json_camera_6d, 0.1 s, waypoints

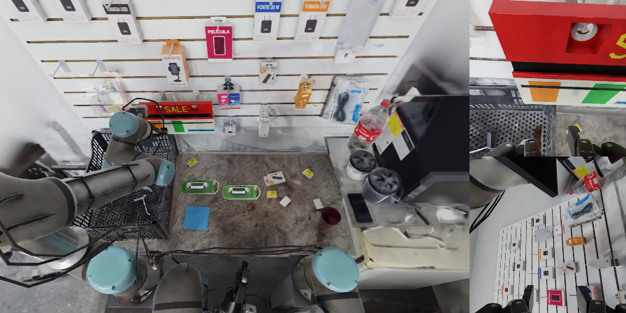R 39 401 911, 31 -94 -9, -3 -10 99, 52. L -323 -91 1046, 1 2 100, 100 -6 -1, 32. Camera 1162, 0 -55 -83
{"right": {"position": [0.039, 0.401, 0.911], "rotation": [0.949, 0.311, 0.057, -0.025, -0.104, 0.994], "gripper": 0.052}, "left": {"position": [-0.323, -0.091, 1.046], "rotation": [-0.056, -0.998, 0.017, 0.998, -0.056, -0.013], "gripper": 0.032}}

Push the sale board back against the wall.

{"right": {"position": [0.039, 0.402, 0.911], "rotation": [0.948, 0.316, 0.049, -0.018, -0.098, 0.995], "gripper": 0.052}, "left": {"position": [-0.253, -0.149, 1.013], "rotation": [0.000, -0.962, -0.274, 1.000, 0.000, 0.000], "gripper": 0.032}}
